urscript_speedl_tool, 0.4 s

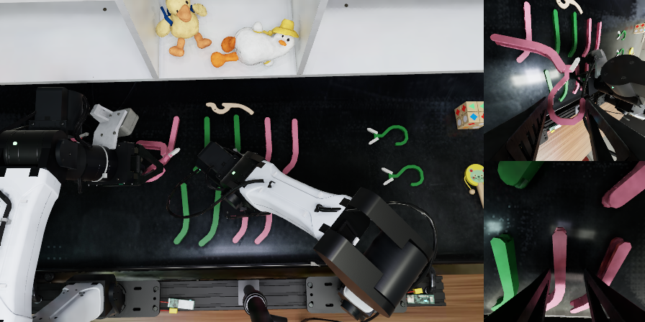R 24 875 119, 3 100 -4, 99 -3 11, 40. L -159 712 164, 59 80 11, 81 -58 -8, 46. Camera 891, 1 97 24, 100 -1 0

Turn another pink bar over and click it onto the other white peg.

speedl(in_tool([0.005, -0.005, 0.011, 0.00, 0.00, 0.00]), a=5) # right
rq_move(144) # right
speedl(in_tool([0.000, 0.000, 0.000, 0.00, 0.00, 0.00]), a=5) # left
rq_move(255) # left
